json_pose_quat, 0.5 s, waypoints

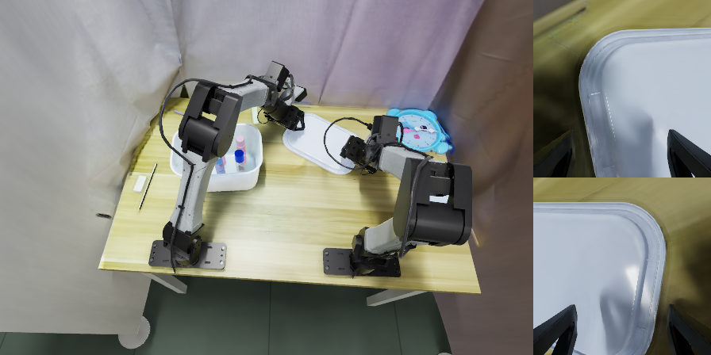R 325 -234 44, 55 11 -83, -31 -89 -33, 70. L 441 -49 35, 18 -55 -82, -62 -71 34, 69. Camera -187 26 833, 47 1 -88, 4 -100 2
{"right": {"position": [0.325, -0.234, 0.044], "rotation": [0.119, -0.934, 0.202, -0.270], "gripper": 0.070}, "left": {"position": [0.441, -0.049, 0.035], "rotation": [0.243, 0.907, -0.294, 0.178], "gripper": 0.069}}

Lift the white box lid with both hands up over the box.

{"right": {"position": [0.321, -0.233, 0.028], "rotation": [0.118, -0.934, 0.206, -0.266]}, "left": {"position": [0.438, -0.045, 0.017], "rotation": [0.237, 0.911, -0.292, 0.170], "gripper": 0.070}}
